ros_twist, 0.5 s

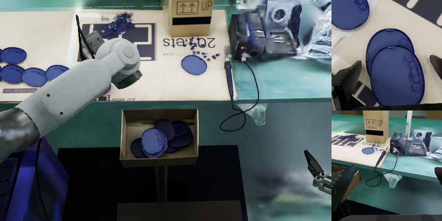R 422 -327 199, 94 26 -23, 27 -96 0, 100. L 738 206 7, 42 34 -84, 63 -77 0, 86. Camera 110 10 845, 53 -1 -85, -2 -100 0

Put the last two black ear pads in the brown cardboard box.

right_twist: {linear: {x: 0.000, y: 0.000, z: 0.000}, angular: {x: 0.00, y: 0.00, z: 0.00}}
right_gripper: {position: 0.100}
left_twist: {linear: {x: -0.001, y: 0.003, z: 0.005}, angular: {x: 0.00, y: -0.01, z: -0.01}}
left_gripper: {position: 0.046}
